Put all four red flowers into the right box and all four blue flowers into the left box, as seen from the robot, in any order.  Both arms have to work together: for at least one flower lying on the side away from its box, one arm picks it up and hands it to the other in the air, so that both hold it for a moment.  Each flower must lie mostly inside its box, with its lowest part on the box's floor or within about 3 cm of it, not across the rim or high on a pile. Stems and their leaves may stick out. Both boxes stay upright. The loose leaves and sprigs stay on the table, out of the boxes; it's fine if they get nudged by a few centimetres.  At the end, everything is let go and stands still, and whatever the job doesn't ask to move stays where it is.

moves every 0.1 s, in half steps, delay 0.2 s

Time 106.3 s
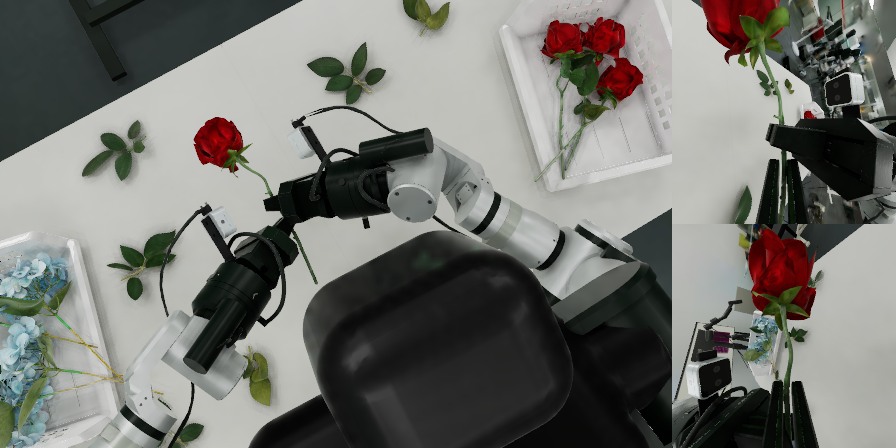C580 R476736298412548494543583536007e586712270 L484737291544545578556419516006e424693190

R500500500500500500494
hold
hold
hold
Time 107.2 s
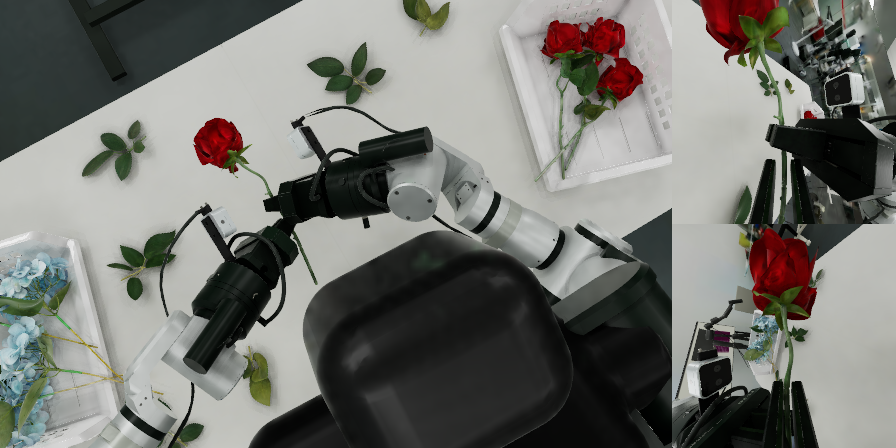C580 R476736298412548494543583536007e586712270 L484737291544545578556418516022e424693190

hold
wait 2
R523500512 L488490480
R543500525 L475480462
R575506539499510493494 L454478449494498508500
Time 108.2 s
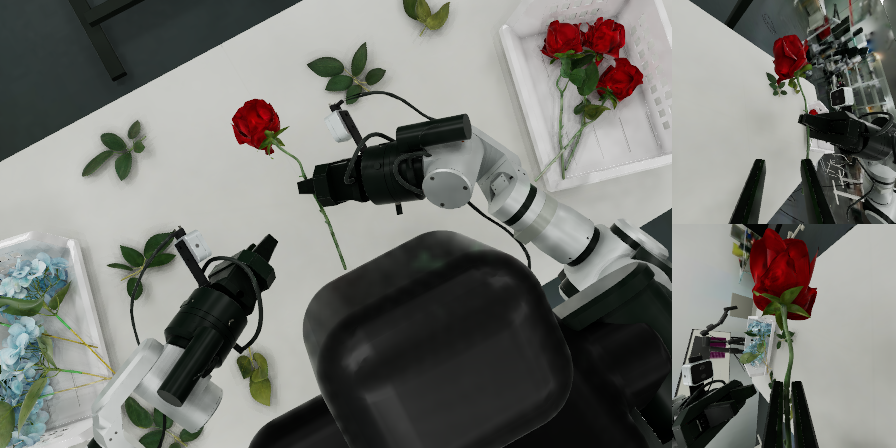C580 R492737306415552501550581531007e597709268 L474732280539552576561424520037e418681180

R637524535489548469494e548490435 L409500450482494531509e483422471
R636524533487550468494 L406498451482494531512
R635520534487550468494 L407498449481494533508
R635520534489550469494 L407498449481494533512
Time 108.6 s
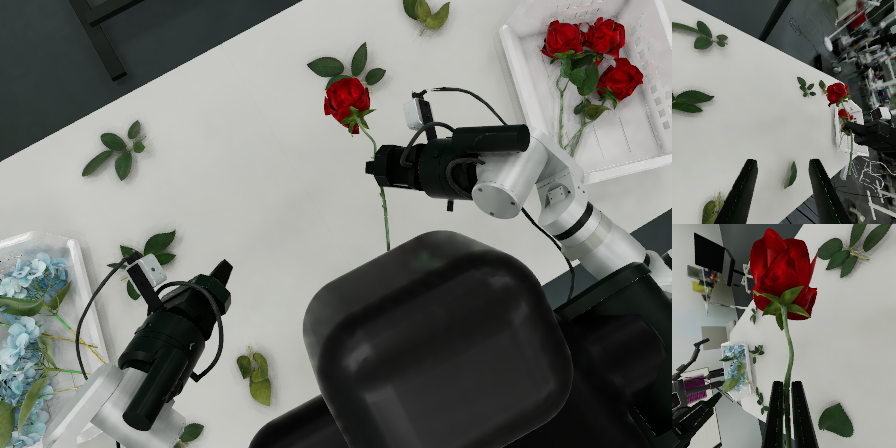C580 R520741314432570521572569504006e609706259 L454732270523568570575442532054e412664174

R635520534489548469494 L407500449481494533508
R636520533487548468494 L405500448479494532512e500424504
R635518534489548469494e504498493 L407498449479496532508e502424514
R635520536489548469494e497502501 L410498451482494531511
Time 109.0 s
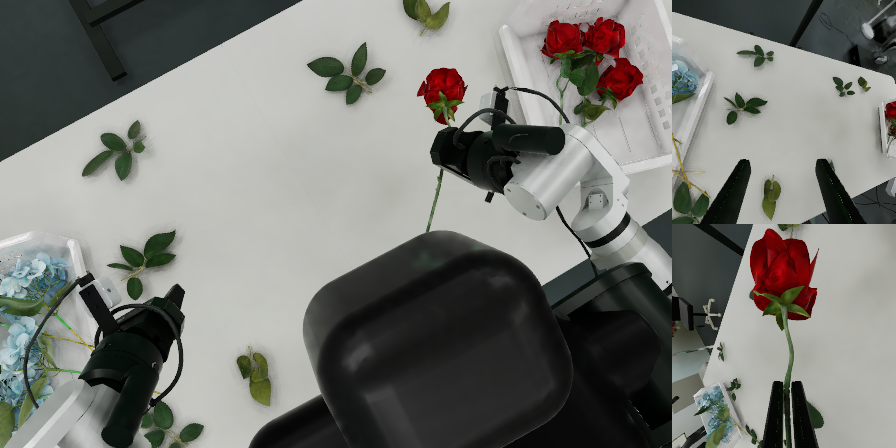C580 R548746321460585534581550469006e614703253 L435731259502580559584467543069e410645175

R634522533486550470494 L412500452482494531508
R632516537489550469494 L427502458483498525509
R634514538490550468494 L440502464484500521505
R627518537489548469494 L467500481492498512500
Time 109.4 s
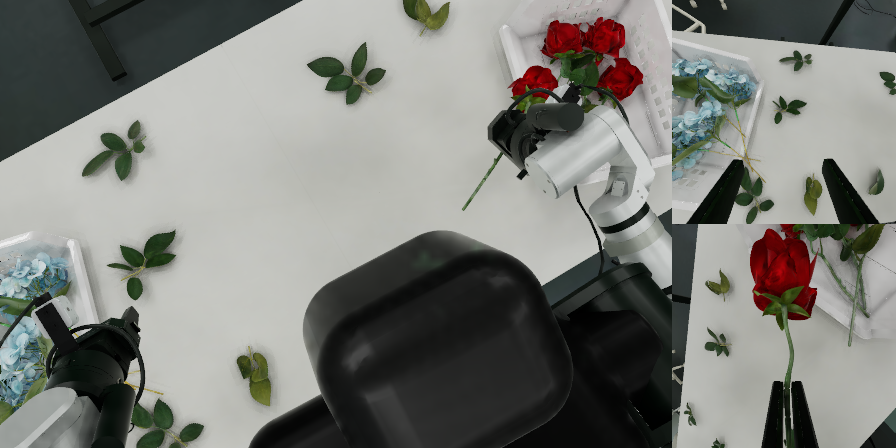C580 R577751328494594533573527437006e615702255 L416731249481586548587491549082e411628182

R626520536488546471494 L489500494
R602536530491538478494
R579550525494530481494
R544572511497516489494
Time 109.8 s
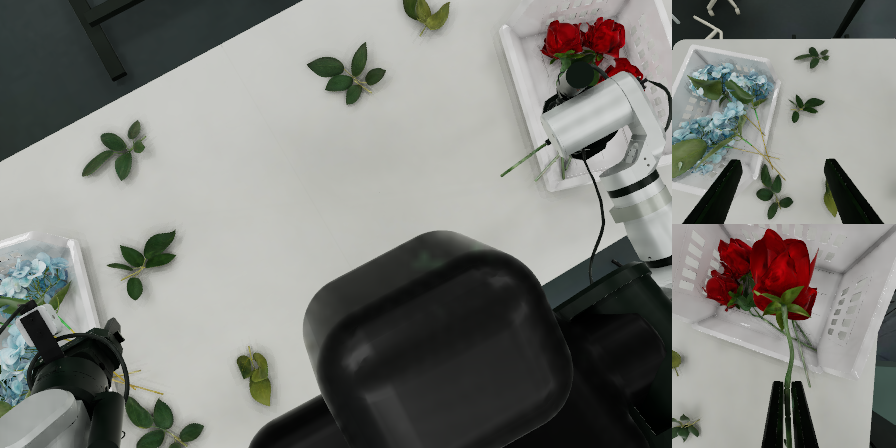C580 R604756335525594522550507414006e614701263 L411731246475587544587500550085e411623186

R520584508498508495494
R505584498
R498572499
R496550500
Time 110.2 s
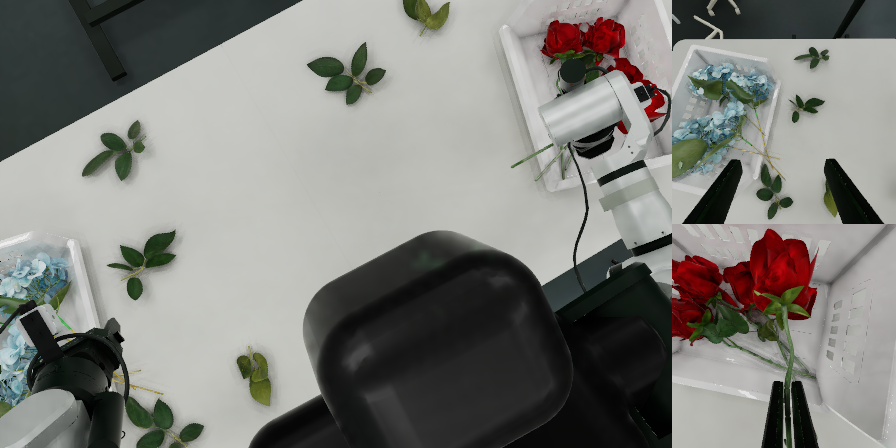C580 R613770338534592517541501409006e611703267 L410731246475587543587500550085e411623186

R496532498
R497514501
R496506498
hold
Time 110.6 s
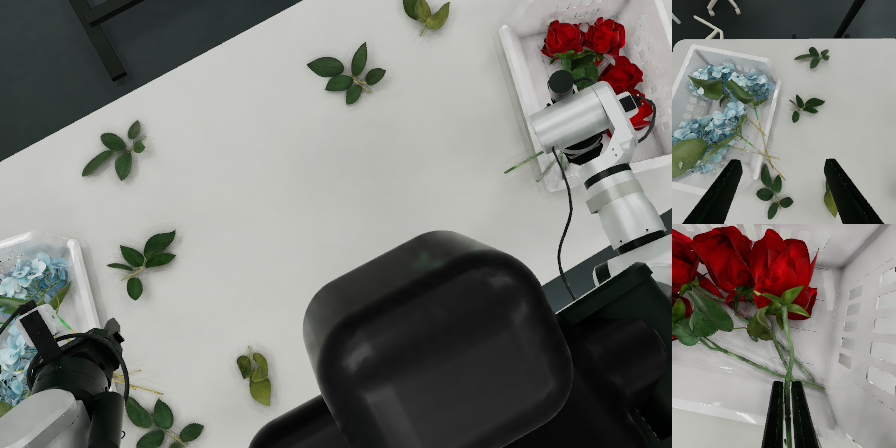C580 R613780338534593516540501409006e607705268 L410731246475587543587500550085e411623186

hold
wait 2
R500500500500500500522
R500500500500500500522
R500500500500500500516
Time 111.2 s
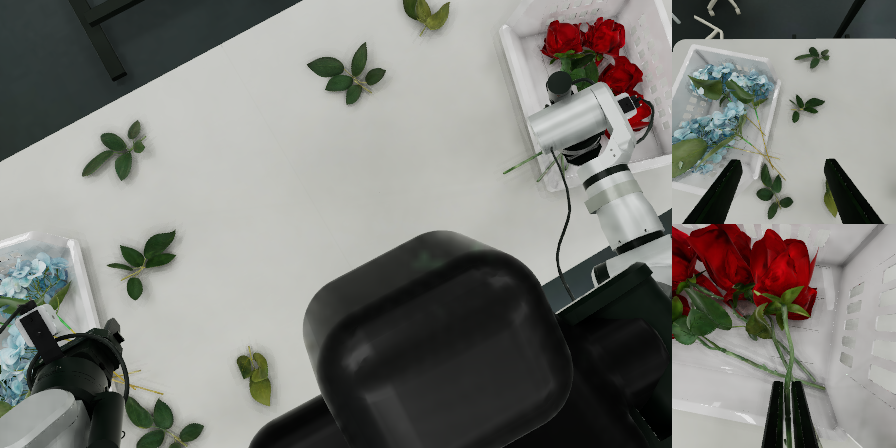C580 R613780338534593516540501408009e607705268 L410731246475587543587500550085e411623186

hold
hold
hold
hold
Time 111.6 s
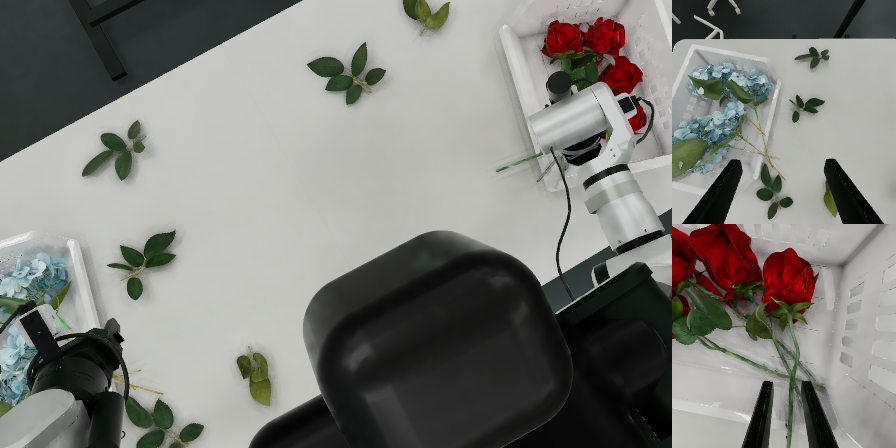C580 R613780338534593516540501408027e607705267 L410731246475587543587500550085e411623186

R493478496
R484456492
R473432486
R464416479
R450402479502498501511
R440394478502498501511
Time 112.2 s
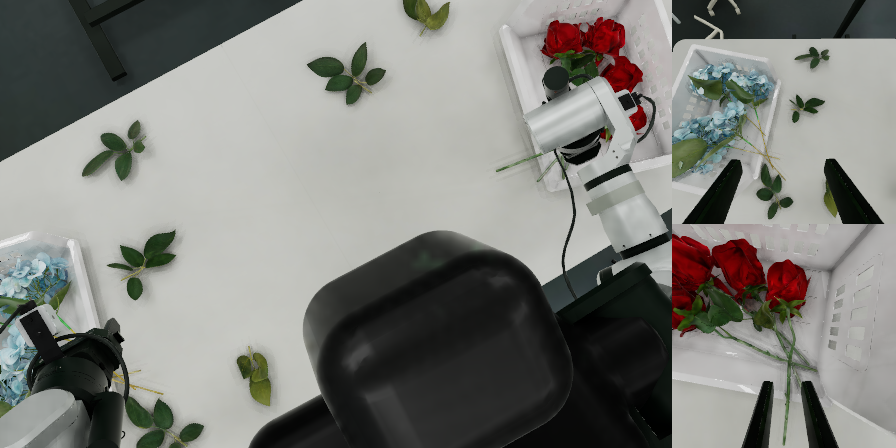C580 R608769335535593515540500408027e609704266 L410731246475587543587500550085e411623186

R437394483502500501532
R435396491502498501527
R450408501501496498537
R471416503500494491525e545374596
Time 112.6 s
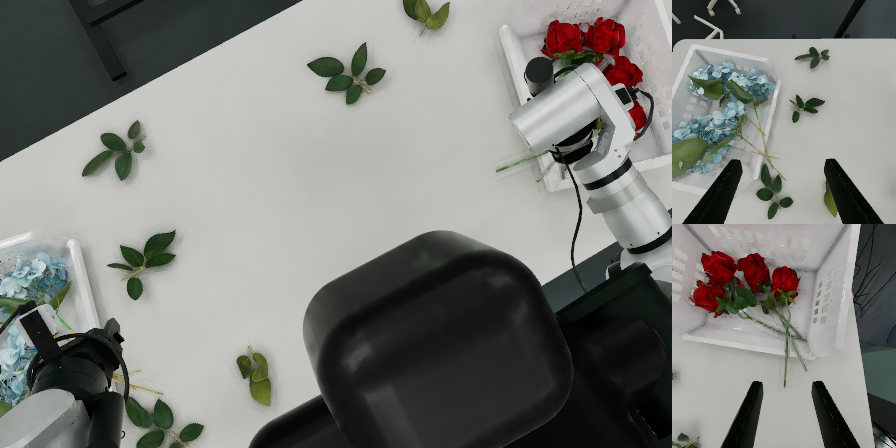C580 R595749330532593515538501408056e612700270 L410731246475587543587500550085e411623186

R484452505503496495513
R498482508504496497500
hold
hold
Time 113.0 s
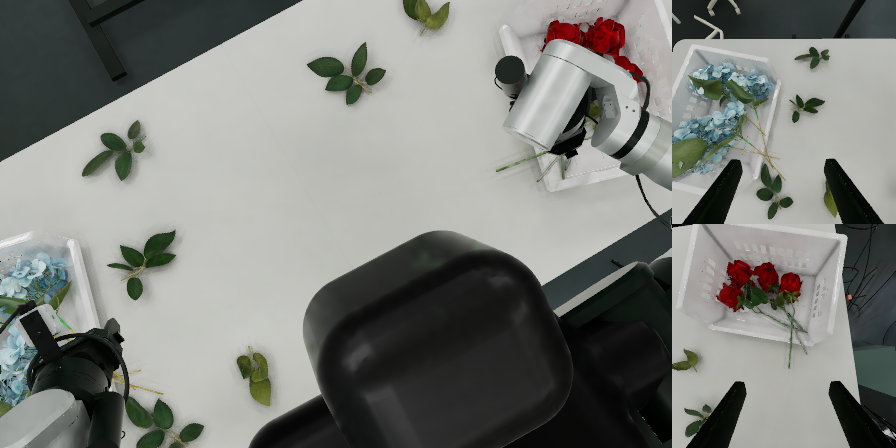C580 R588736330534593516540501408086e621681285 L410731246475587543587500550085e411623186

hold
hold
hold
hold
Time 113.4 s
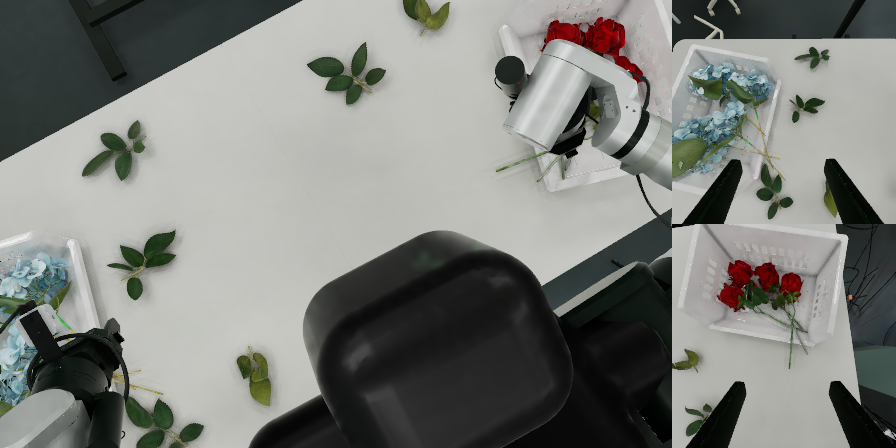C580 R588736330534593516540502408087e621680285 L410731246475587543587500550085e411623186

hold
hold
hold
hold
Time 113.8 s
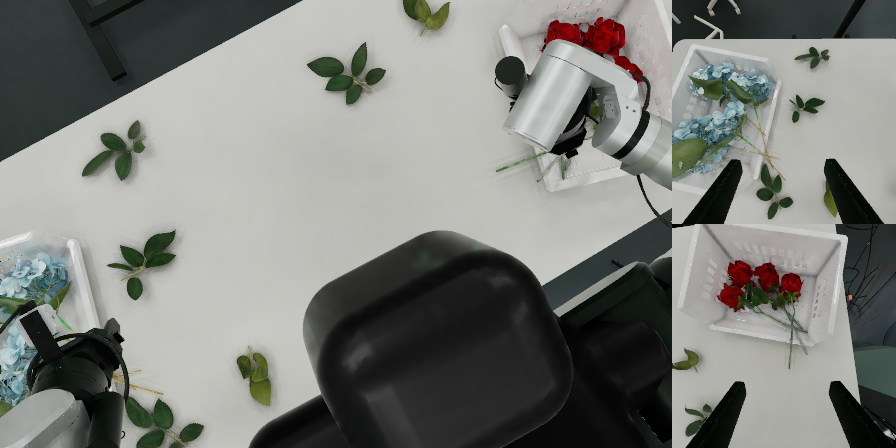C580 R588736330534593516540502408087e621680285 L410731246475587543587500550085e411623186

hold
hold
hold
hold
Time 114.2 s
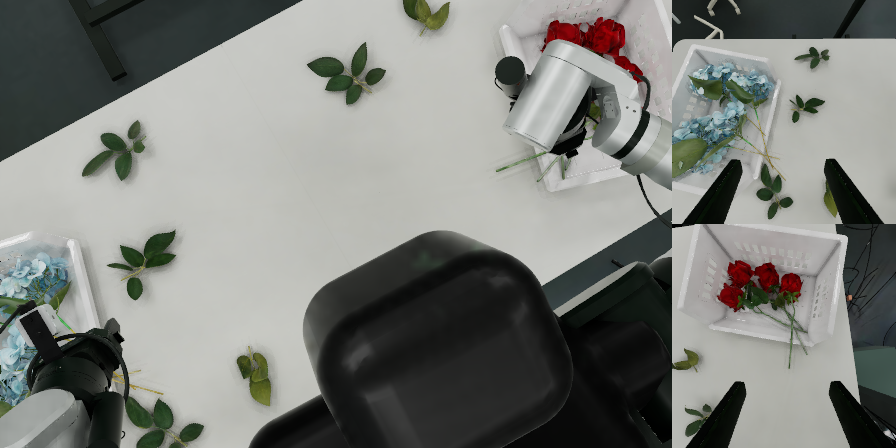C580 R588736330534593516540501408087e621680285 L410731246475587543587500550085e411623186

done
